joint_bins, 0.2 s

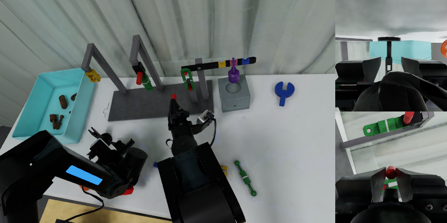R joints 29 136 56 86 6 103, 484 12 158, 91 42 5, 6 -25 97, 16. L joints -29 131 42 30 -74 -59, 358 263 47, 56 79 -25, -81 58 -1, 41. Camera 165 -189 705, 45 32 -84, 20 -95 -26

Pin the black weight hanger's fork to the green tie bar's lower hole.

128 128 128 128 128 128 0 128 133 133 129 125 127 127
